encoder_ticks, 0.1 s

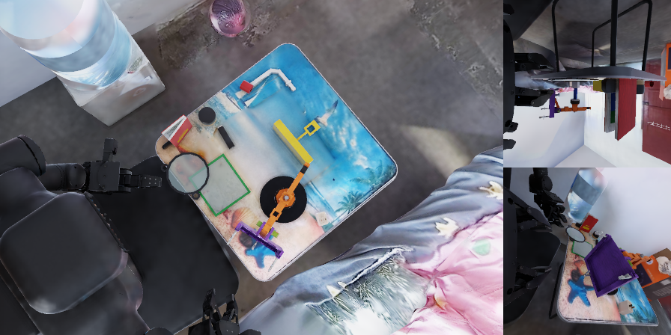R joints -36 -85 136 -115 -75 -46 14, 127 -247 149, 50 71 -49, 37 -69 -62, 59. L joints 30 22 -22 -61 83 11 -65, 165 138 6, 76 -65 0, 0 0 100, 34. Camera 313 -153 1497, 7 9 -99, 78 -62 0
1641,1079,3591,745,1196,1523,2209,59,2391,2294,1798,1350,2990,2170,1310,34

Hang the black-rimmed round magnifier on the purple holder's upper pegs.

1641,1079,3591,745,1196,1523,2209,60,2388,2290,1798,1358,2991,2168,1308,33
